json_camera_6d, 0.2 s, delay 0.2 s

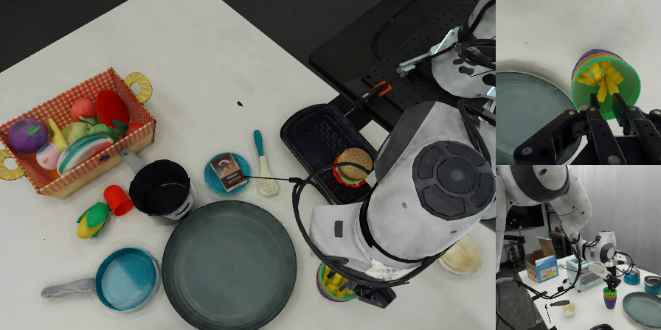R 148 182 622, -7 50 86, 62 70 -35, 22. Camera 756, 1 -45 -89
{"arm": {"position": [0.148, 0.182, 0.622], "rotation": [0.781, -0.509, 0.361, 0.620, 0.702, -0.351], "gripper": 0.022}}

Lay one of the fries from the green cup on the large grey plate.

{"arm": {"position": [0.145, 0.196, 0.642], "rotation": [0.772, -0.520, 0.366, 0.632, 0.693, -0.347], "gripper": 0.023}}
